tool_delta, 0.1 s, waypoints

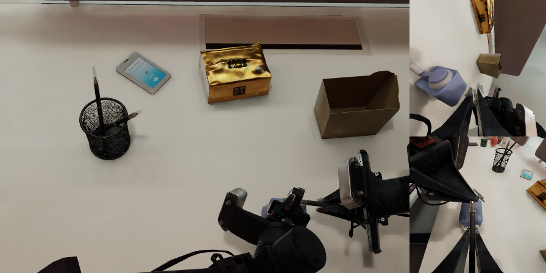R 232 768 307, -84 55 5, 5 -3 100, 7. L 170 747 305, 33 45 83, 21 -89 40, 9. Camera 866, 3 87 50, 100 -3 0

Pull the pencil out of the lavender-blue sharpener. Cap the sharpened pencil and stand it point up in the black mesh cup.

R513495505503507505493 L497499493500495500491
